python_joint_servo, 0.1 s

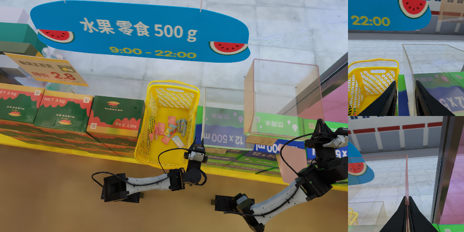R joints -52 77 106 -32 -52 2, 301 -483 649, 100 0 -3, -1 -100 -7, 3. L joints -76 98 70 25 -69 -4, 255 -74 428, 99 -12 -1, -12 -99 5, 29. Camera 0 4 1408, 35 4 -94, 9 -100 -1
right.servo_j([-0.903, 1.339, 1.848, -0.560, -0.902, 0.028])
right.gripper.move(0.003)
left.servo_j([-1.330, 1.704, 1.230, 0.444, -1.209, -0.074])
left.gripper.move(0.029)

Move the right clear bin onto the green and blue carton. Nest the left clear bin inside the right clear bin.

right.servo_j([-0.690, 1.140, 1.615, -0.518, -0.701, 0.124])
right.gripper.move(0.000)
left.servo_j([-1.293, 1.269, 0.912, 0.405, -0.875, 0.006])
